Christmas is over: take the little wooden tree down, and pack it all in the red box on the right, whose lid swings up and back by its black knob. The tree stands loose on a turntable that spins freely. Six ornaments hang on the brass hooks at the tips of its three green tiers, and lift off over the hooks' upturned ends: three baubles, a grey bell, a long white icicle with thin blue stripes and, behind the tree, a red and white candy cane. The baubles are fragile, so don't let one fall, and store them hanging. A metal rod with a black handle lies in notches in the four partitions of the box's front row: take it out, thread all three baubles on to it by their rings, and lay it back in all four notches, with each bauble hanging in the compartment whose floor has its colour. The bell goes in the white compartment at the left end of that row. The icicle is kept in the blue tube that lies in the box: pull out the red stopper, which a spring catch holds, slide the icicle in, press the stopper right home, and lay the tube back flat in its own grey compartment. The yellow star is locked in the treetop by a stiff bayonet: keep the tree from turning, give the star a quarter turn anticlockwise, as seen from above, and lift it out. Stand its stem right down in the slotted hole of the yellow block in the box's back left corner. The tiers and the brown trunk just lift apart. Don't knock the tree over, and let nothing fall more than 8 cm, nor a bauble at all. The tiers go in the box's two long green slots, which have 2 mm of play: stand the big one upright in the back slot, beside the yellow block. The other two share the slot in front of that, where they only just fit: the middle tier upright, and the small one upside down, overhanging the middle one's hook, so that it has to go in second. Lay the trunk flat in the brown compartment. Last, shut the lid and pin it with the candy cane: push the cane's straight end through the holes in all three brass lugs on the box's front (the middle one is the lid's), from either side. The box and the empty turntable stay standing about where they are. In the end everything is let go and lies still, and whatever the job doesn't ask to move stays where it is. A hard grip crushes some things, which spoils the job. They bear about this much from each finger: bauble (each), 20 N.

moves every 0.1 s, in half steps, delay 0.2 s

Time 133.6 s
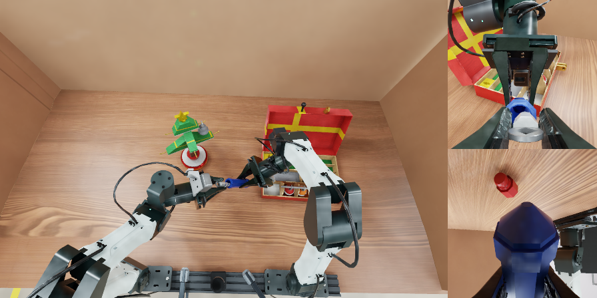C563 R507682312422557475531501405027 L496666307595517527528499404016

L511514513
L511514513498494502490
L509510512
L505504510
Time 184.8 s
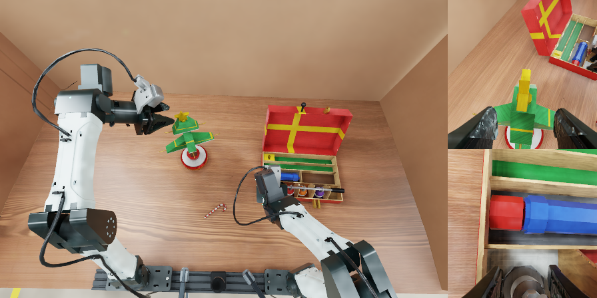C563 R539704317518581556598484492031 L458631347579553530536500407037

hold
hold
R496496502
R492480504
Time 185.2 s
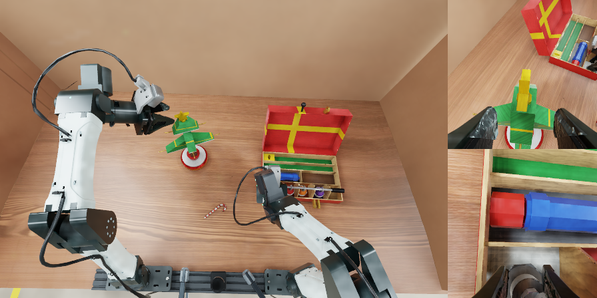C563 R539705317517582555598484492027 L458631347579553530536500407037

R488462505
R483430511506500504500
R477404517512500505500
R451386515518498507500
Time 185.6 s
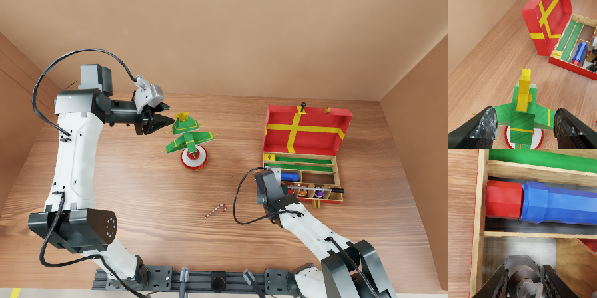C563 R540704315519585550598481494027 L458631347579553530536500407037

R430384510520498507500
R398402508529496508506
R378418509537496510506
R368430503539496510509
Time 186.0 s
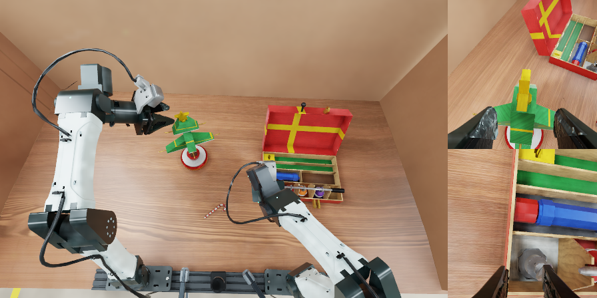C563 R529689315514583555599483499029 L458631347579553530536500407037

R368436505539496510506
R370440505539498510508
R372440505538498508506
R372438505538496508509
